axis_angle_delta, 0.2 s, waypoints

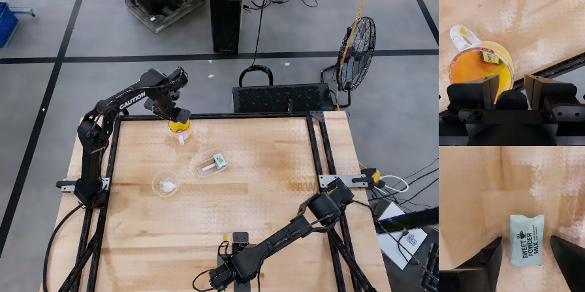R -227 -93 12, 0 -2 -100, 100 -2 0, 48. L 306 174 103, -1 0 -100, 43 90 0, 33. Camera -211 -28 996, 40 0 -91, -2 -100 -1

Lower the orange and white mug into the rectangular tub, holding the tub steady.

right rotation: -0.75 -0.62 0.23 0.3; gripper: 4.5
left position: 0.0 0.0 -1.8; rotation: -0.97 -0.23 0.03 0.2; gripper: 2.8
